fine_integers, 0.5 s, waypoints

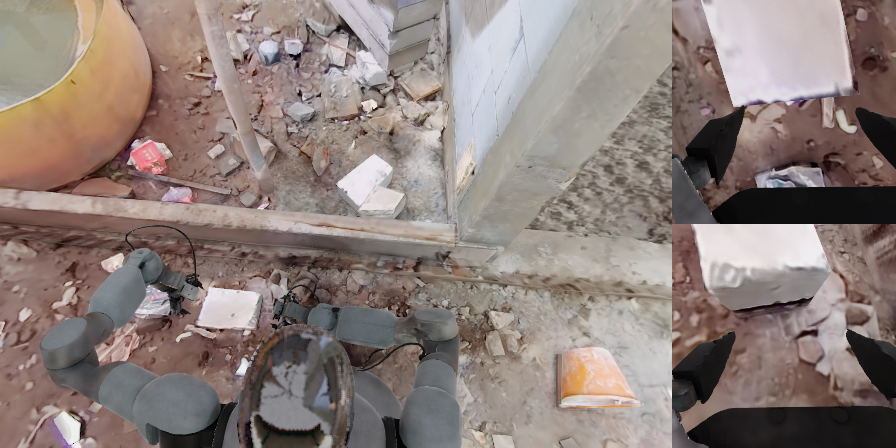R 343 190 120, 22 62 -75, 97 -24 8, 92. L 345 466 154, -10 -25 -96, -97 25 3, 92. Camera 44 -38 1574, 41 3 -91, 8 -100 1
34279,19041,12029,-20550,-16533,-8384,9220,34509,46611,15424,17757,-22931,2060,9190

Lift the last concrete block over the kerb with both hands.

30586,22140,11397,-20289,-15208,-8745,9186,40134,46111,13961,12158,-27432,945,9200
